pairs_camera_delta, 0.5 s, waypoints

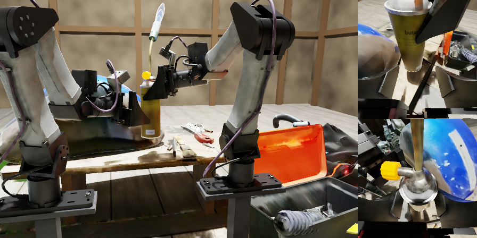R -96 -80 908, -98 12 16, 14 -19 97, 66. L -128 -5 874, 75 -4 67, 66 15 -73, 87. Camera 336, 1 -98 -22

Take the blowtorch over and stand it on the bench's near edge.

R: grip=-40 | L: position x=+32 y=-15 z=+44 rotation rx=+2.4 ry=+0.5 rz=-1.2
